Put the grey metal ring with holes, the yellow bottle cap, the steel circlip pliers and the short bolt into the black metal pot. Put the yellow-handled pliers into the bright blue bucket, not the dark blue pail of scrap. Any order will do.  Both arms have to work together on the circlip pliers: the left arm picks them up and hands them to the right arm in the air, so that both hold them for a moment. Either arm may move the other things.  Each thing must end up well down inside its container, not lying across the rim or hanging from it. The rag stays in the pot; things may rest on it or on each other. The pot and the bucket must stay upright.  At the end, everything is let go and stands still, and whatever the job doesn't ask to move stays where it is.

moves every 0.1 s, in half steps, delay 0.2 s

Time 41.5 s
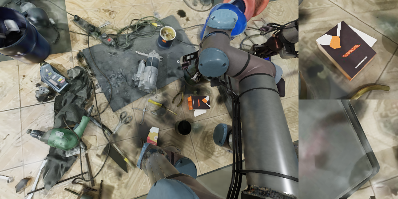C577 R651638337500600499400500510025 L579646308518595476432495427007

L639510610514508516493
L602514582511506511493
L567512554507504507493
L537508530504502504493
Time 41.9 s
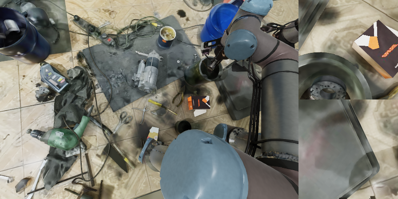C577 R651638337500600499400500510025 L598645322510598481430494429007

L518504516
L509500509
L503498506
L502498504
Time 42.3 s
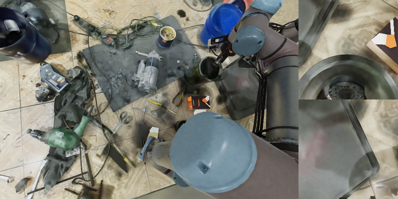C577 R651638337500600499400500510025 L604646327508598483429494430007

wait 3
L500522498
L503548492
L506586487
L508618479
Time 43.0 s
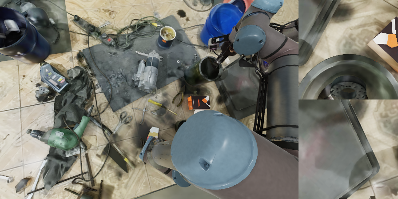C577 R651638337500600499400500510025 L604646328507598483429494430007

L509624477
L509620477
L508602481
L506584485
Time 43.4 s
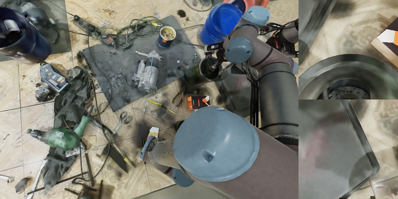C577 R651638337500600499400500510025 L605658326507598484429494430006

L503558488
L503536492
L501520494
L500512496
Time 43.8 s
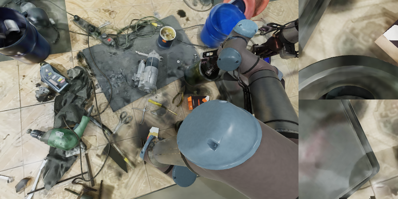C577 R651638337500600499400500510025 L606668324507598484429494430006

L500506496
L500504496
L500502496
hold
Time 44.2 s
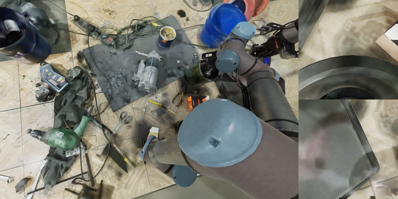C577 R651638337500600499400500510025 L606670324507598484429494430006

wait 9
L500500502500500500514
L500498502500500500510
L500498502500500500510
L500498502500500500510
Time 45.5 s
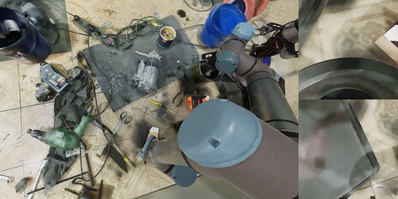C577 R651638337500600499400500510025 L606670323507598483429494430006

L500500502500500500508
hold
hold
hold
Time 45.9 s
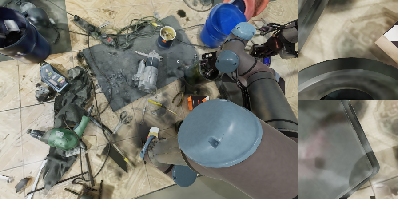C577 R651638337500600499400500510025 L606670323507598483429494430016

hold
L498486504504500502508
L497472506508500503508
L494440513515500508508
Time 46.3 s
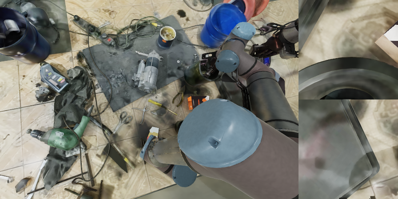C577 R651638337500600499400500510025 L606670324507598483429494430016

L494410517521500510508
L491388523527502513505
L491372525529502513500
R492498503500498500500 L462376512525498513500
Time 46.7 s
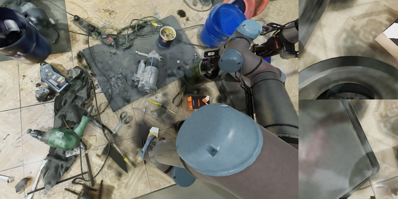C577 R651638337500600499400500510025 L606664325505599489429495430024

R485496504500496502500 L436384497519494512500
R471494507500492502500 L393404470509488511500
R461490510500490504500 L359420450501484510500
R449488510500488504500 L326442433493480507500
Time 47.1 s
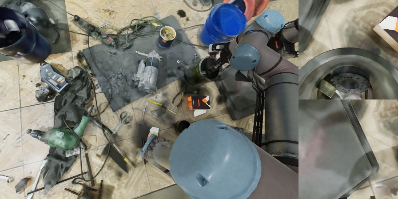C577 R650638337500600499400500509025 L602650327500600499429499429024

R438486513499486506500 L306460416487476505500
R430484514499484506500 L295478407482472502500
R424482516499482508500 L288490398478468500500
R418480517499480508500 L286504394476466499500
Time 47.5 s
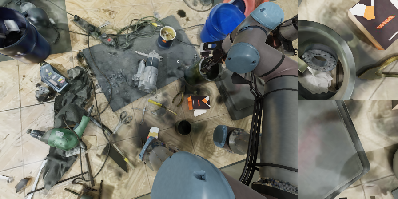C577 R645636338498600499400498505025 L583642320496600497435496424024

R413480519499480508500 L287514392476464497500
R409478518499480508500 L287524392476464497500
R407478520499480508500 L289532392478462496500
R407478520499480508500 L291544392480462496500
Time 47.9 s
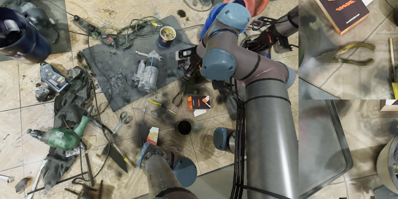C577 R635634340495600499400495497025 L557641308498599488446488416024

R407478520499478510500 L293552393484462496500
R409480518499478510500 L296564395490462499500
R412480516499480508500 L300574397494464499500
R416482517499480508500 L309588407502466502500
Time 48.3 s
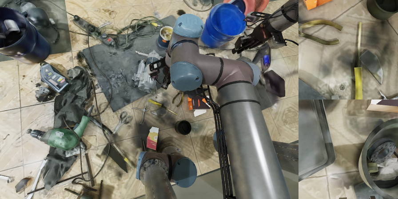C577 R624631343492600498401492489025 L532646296502598479460482410024

R420482515499482508500 L319598412506468503500
R428484514499484506500 L339608428510470505500
R436484513499486506500 L356612442511474507500
R453490509500490504500 L398588461510482505500
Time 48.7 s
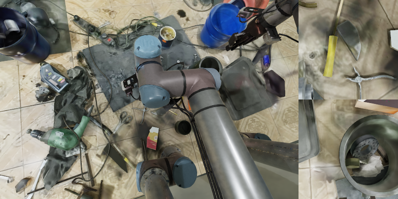C577 R614629345489599497403488480025 L508656285505598480473482405024

R469492505500492504500 L432562474506488505500
R482496502 L464536484504494502500
R490498501 L481520490
R496500502 L492510495
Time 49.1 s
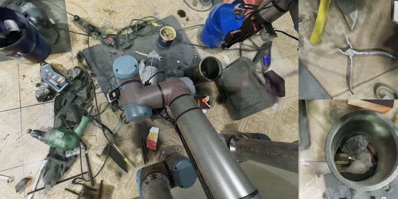C577 R608628346487599496404487476025 L494667280504599484482485403024

L496506496
L498504498
hold
hold
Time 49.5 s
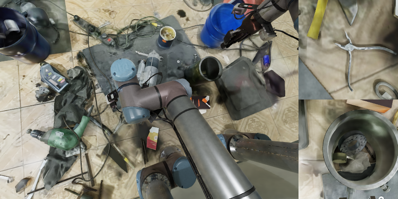C577 R608627346486599496404486475025 L493668279504599485483486402024

hold
L507518495502498500500
L513534491506498503500
L524558487512498503500
L534576486518498504500
L540590482521498506500
L544598483523498507500
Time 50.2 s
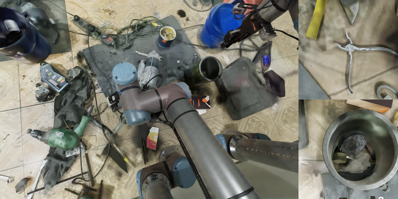C577 R607627346486599496404486475025 L494672278503599487484488402024

L538594484519498506500
L532590485516498504500
L523576490512498503500
L515566494508500501500
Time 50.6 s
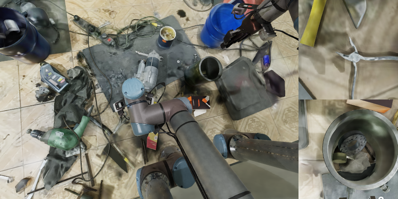C577 R607627346486599496404486475025 L498683277500600496485496401024

L511554495
L506546497
L504532498
L502522498
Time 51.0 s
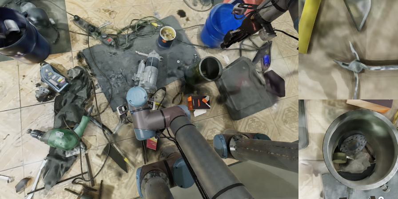C577 R607627346486599496404486475025 L500691276500600500485500401024

L502512500
L502506500
hold
hold
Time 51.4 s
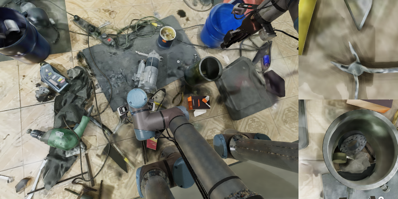C577 R607627346486599496404486475025 L501694276500600500485500401024

hold
L502502500498500500475
L502504500498500500475
L502504500500500500475
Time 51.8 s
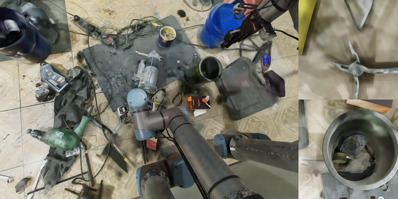C577 R607627346486599496404486475025 L501695276500600500485500401024

hold
L500500502500500500482
L500500500500500500490
L500500500500500500490
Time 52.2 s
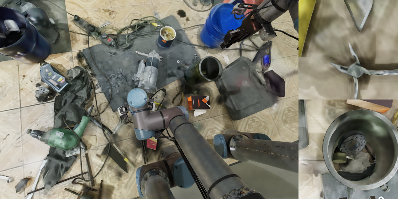C577 R607627346486599496404486475025 L501695276500600500485500401010

R488500499498500504511 L500486500500500500490
R476502495497500510511 L498472500
R462504494496500518511 L498446500
R453504493494500521511 L498422502
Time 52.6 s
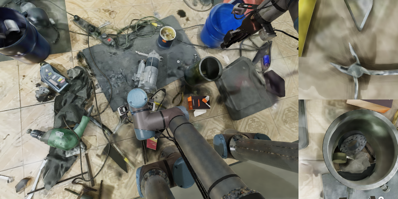C577 R607627346486599496404485475025 L501695275500600500485500401010

R445506492493500527500 L494388503489504487490
R439508491493500529500 L491360505477508473490
R435508491491500531500 L503328512472514461490
R431508490490500533500 L518302520471520451490
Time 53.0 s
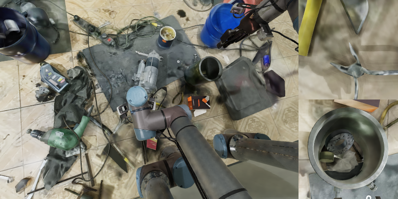C577 R602628346478597494406477475036 L501687276501600498484498401010

R429508490490500533500 L545296545484522446490
R427508490490500535500 L571298568496522445490
R425508490490500535500 L597328603510522445490
R425508490490500535500 L616356632522520446490
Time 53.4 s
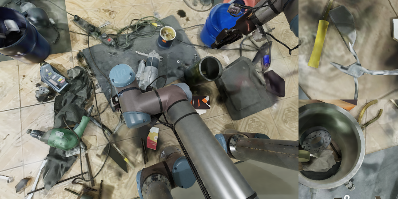C577 R594628345465593491410464476036 L503666279519597487476491403010

R427508490490500535500 L632396657532518449490
R427508490490500535500 L642428677539518452490
R431508490490500535500 L644458687543516454490
R433508491490500533500 L648478695547514457490
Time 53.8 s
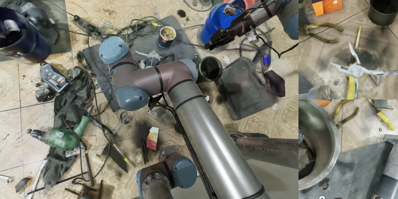C577 R585629344452587487416451478036 L516648293539591491467505406010

R437506491491500531500 L647494697547512459490
R441506491491500529500 L647506699549512461490
R445506492493500527500 L645514697544510465490
R451506493493500523500 L644518695542510468490
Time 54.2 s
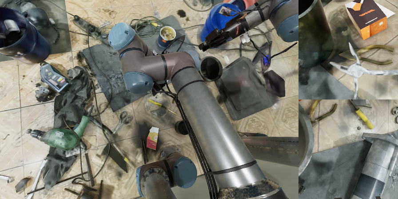C577 R577630343441579484424439480036 L533645316555583504465528411010

R462504494496500518500 L609514647531508477490
R476502497497500512500 L576510599522506484490
R486502498497500506500 L544504555513504491490
R492502499 L521500528506502497490
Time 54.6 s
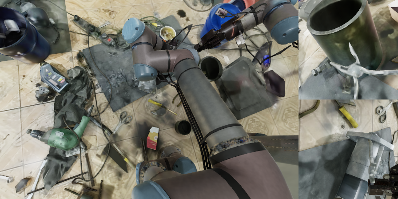C577 R571630342433572482430431482036 L549647338566574515466547418010

R496502500 L511498513
L503498506
L502498504
hold
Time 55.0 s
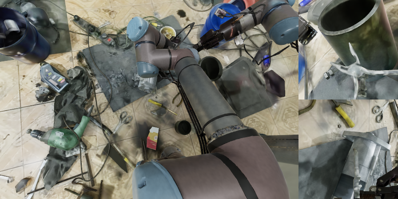C577 R570630342432571482431430482036 L553648343568571517467551421010

hold
R489512491
R480522484
R465538472
R454552465
R449554466
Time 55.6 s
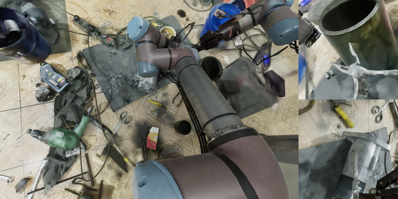C577 R569631341432571482431430482036 L553647343568571517467551421010

R449554470
R454548477
R460544483
R471532489
